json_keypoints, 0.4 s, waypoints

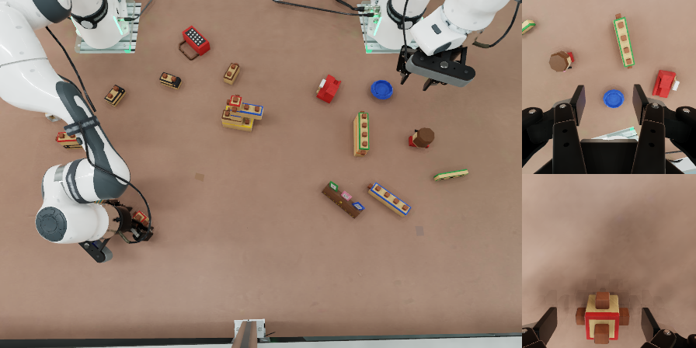R 679 -323 17, -20 18 -96, -67 -75 0, 88. L 414 405 332, 0 0 -100, -35 -94 -1, 52. Camera 885 16 1050, -32 2 -95, 1 100 2
{"right": {"points": [702.7, -345.0, 132.4, 715.0, -283.0, 16.9, 643.0, -363.7, 16.6]}, "left": {"points": [414.0, 404.9, 451.5, 401.8, 371.8, 331.3, 427.1, 439.2, 331.8]}}

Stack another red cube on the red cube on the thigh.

{"right": {"points": [698.3, -344.7, 131.9, 711.2, -283.9, 15.9, 639.3, -364.5, 16.0]}, "left": {"points": [413.9, 404.9, 451.5, 401.7, 372.0, 331.3, 426.9, 438.9, 331.7]}}
